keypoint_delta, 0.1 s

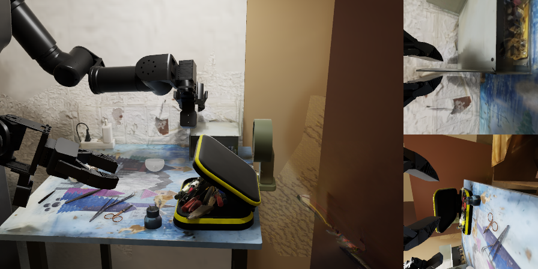R -182 380 848, 89 42 19, -21 -1 98, 75. L -30 369 1379, 4 57 82, -100 0 5, 32. Camera 515, 0 32 95, 100 0 0

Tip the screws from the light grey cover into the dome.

R500500500501500496499500505 L497493496499500501508500499
